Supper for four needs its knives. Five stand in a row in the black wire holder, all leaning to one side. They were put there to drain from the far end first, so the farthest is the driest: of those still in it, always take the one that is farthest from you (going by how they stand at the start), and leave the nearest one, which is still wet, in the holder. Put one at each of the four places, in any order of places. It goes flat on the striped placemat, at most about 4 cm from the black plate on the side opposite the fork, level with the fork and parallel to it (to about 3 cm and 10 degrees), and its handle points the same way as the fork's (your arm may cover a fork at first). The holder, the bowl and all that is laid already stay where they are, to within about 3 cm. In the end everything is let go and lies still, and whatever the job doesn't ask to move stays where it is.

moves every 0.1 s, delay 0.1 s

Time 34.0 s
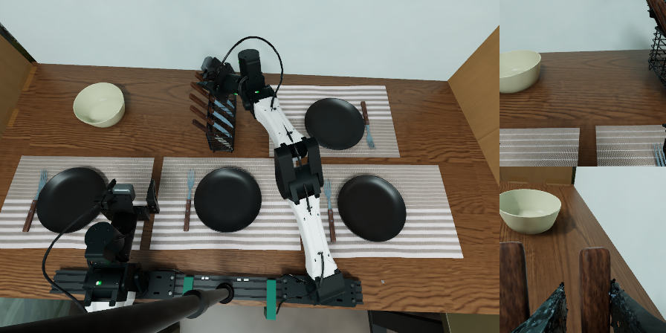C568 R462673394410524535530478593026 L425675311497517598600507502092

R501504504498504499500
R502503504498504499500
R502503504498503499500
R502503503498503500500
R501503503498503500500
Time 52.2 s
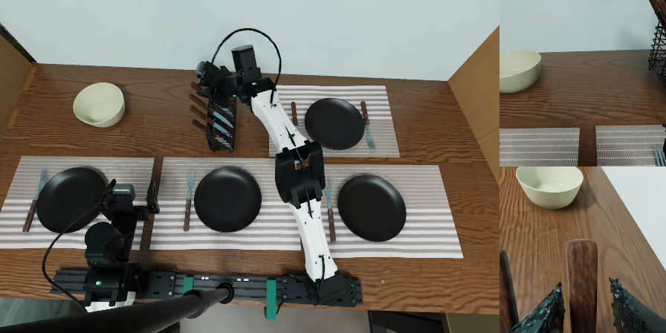C568 R463673385414543528523482596030 L425675311497518598600507502092

R498508503497503498500
R501506504498503498500
R503506504498503498500
R503506503498503498500
R504506503498503498500
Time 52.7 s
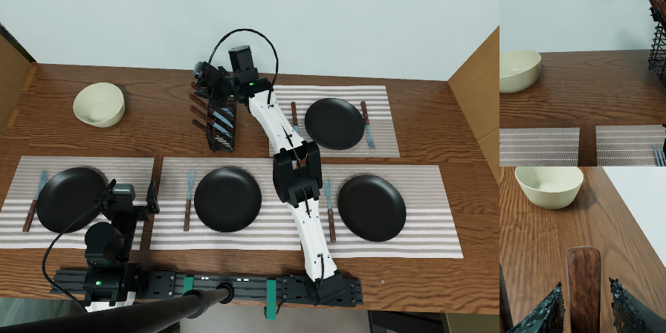C568 R461674385415544528523482596030 L425675311497518598600507502092

R503506502498503499500
R502504502498502499500
R502504501
R501503500
hold
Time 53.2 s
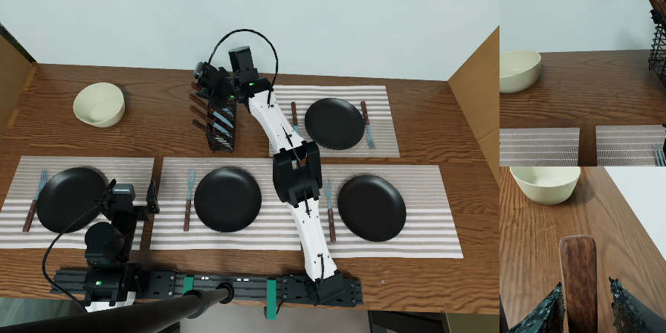C568 R462675385416546529525484596030 L425675311497518598600507502092

hold
hold
R500499500500500500471
R501499500500500500470
R501499500501500500486
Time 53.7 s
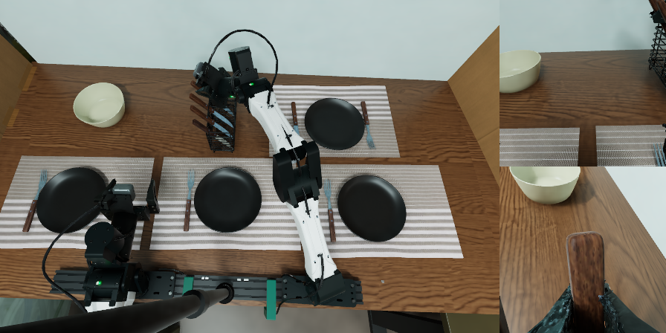C568 R462675385416546529525484596015 L425675311497518598600507502092

R501499500501500500486
R501500500501500500486
R500492500501501501490
R499485500502502502490
R499474499502503504490
R498464497502504505490
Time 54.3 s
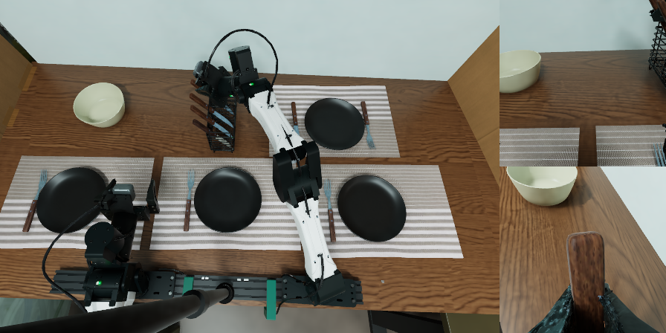C568 R462675386416544531526483595015 L425675311497518598600507502092

R497449495503505507490
R495433494506506509490
R494418492507507511490
R493413490507508512490
R495414490504510512490
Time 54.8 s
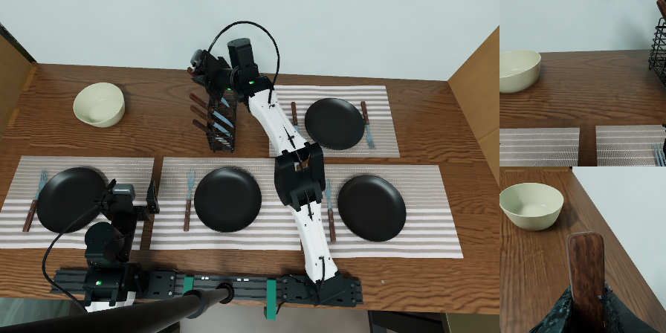C568 R461661388415535540535480592015 L425675311497518598600507502092

R497419490501512512490
R506436490492517510490
R513446490485522509490
R523452488479525509490
R530459488477526509490
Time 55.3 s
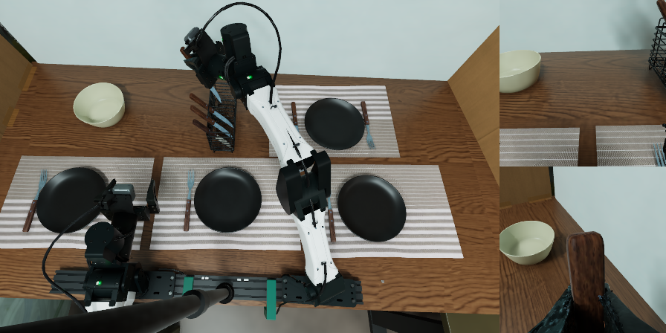C568 R460645386419532550549490586015 L425675311497518598600507502092

R536469487476526509490
R539478486475526509490
R545484485475527509490
R548486485476527510490
R554487485477528510490
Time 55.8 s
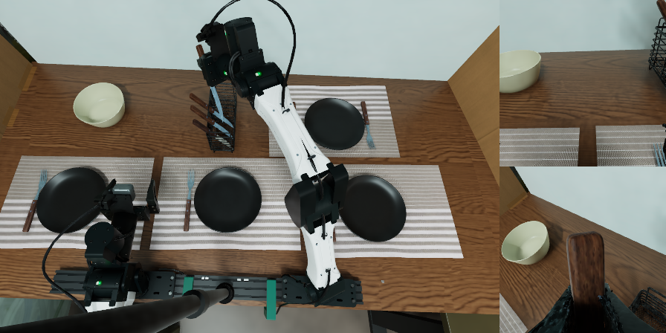C568 R471639379435548559574524562015 L425675311497518598600507502092

R559487485477528510490
R560490483478528511490
R559491482479528511490
R558495479480528511490
R558496478480528511490
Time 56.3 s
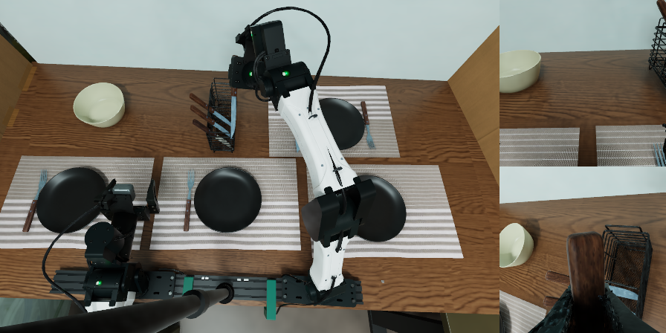C568 R492641372451563560586546522015 L425675311497518598600507502092

R558499477481529511490
R558500477482529510490
R558502475482529510490
R558503475483529510490
R540499482489521508490
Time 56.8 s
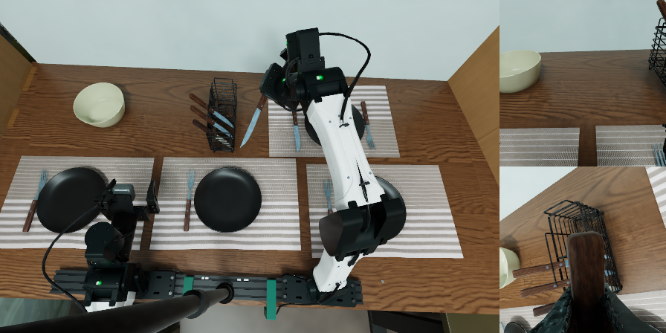C568 R514646363464575555580555477015 L425675311497518598600507502092

R522494489496512505490
R508491492500506502490
R505492492501503501490
R505491492
R505491492
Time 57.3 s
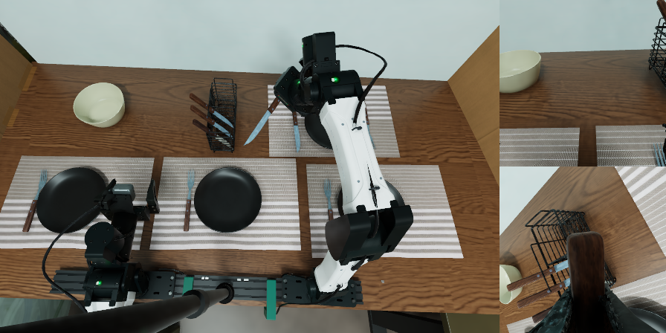C568 R520647361467578553573557462015 L425675311497518598600507502092

R504490495
R503494498
R502499500
R502502501
R501502500
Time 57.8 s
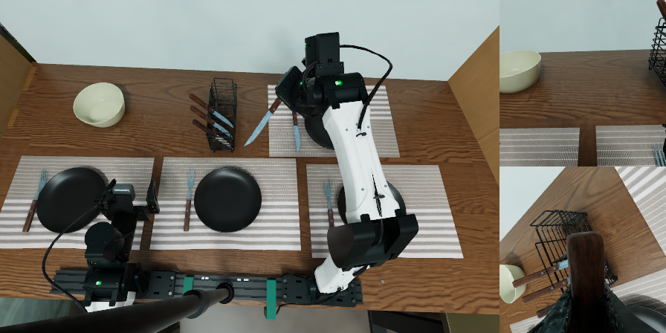C568 R521644359467576556572558462015 L425675311497518598600507502092

R501502500
R501502500
hold
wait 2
R517506493494508503490
R534512485488516505490
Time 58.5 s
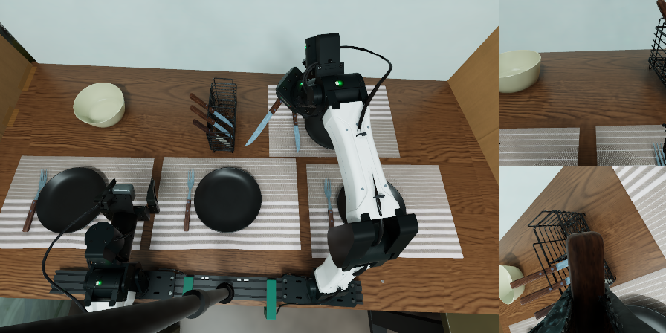C568 R522645359468577555572558461015 L425675311497518598600507502092

R547516478483523508490
R548514477484526509490
R546514476484527510490
R545516475484527510490
R544518475485528510490
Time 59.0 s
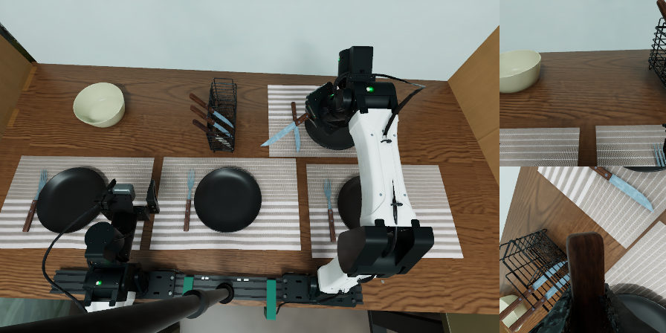C568 R542652350478586545549550429015 L425675311497518598600507502092

R543519475485528510490
R543519474485528510490
R543519474486528509490
R542519473486528509490
R541519473486529509490
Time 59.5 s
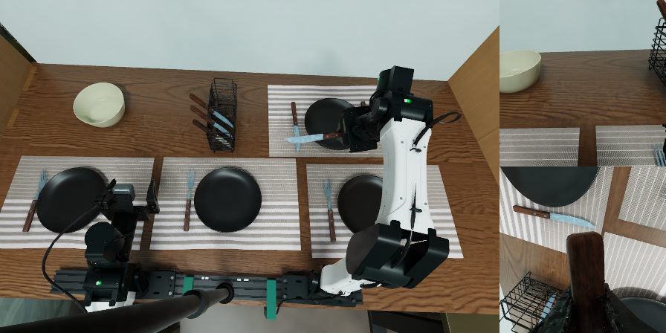C568 R561660339484592535515538409015 L425675311497518598600507502092

R541520473487529508490
R540522473487529508490
R540524472486529508490
R541525472486530508490
R541529472485530508490
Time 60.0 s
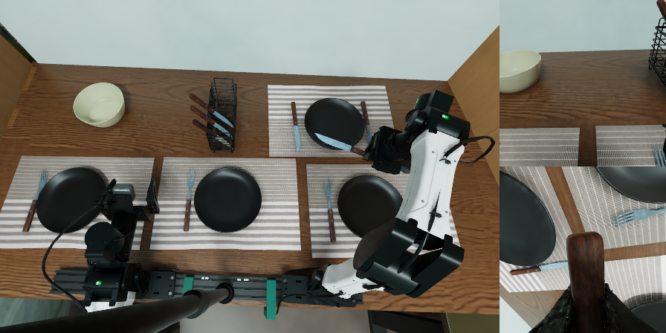C568 R581668326486596525470521407015 L425675311497518598600507502092

R541533472484530508490
R540536471483531508490
R540535470483531508490
R540534469484531508490
R540534469485531507490
